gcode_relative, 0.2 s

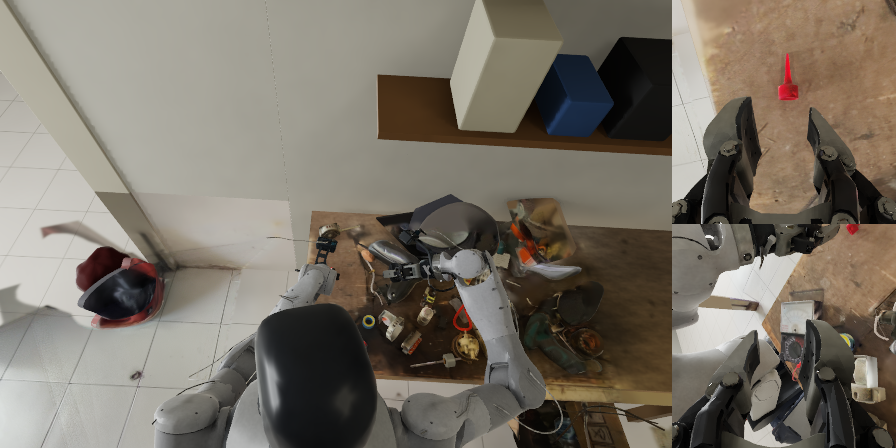R 439 -221 254, 16 83 -54, 47 -55 -70, 31. L 541 -40 69, 53 -13 -84, -25 -97 -1, 38. Camera -89 -23 1294, 56 -3 -83, -2 -100 3

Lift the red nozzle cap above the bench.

T1 G91 G1 X-2.0 Y-3.4 Z3.0 A0.6 B-0.2 C1.1 S30.1
T2 G91 G1 X0.0 Y-2.6 Z-5.7 A0.0 B0.5 C-0.1 S37.7
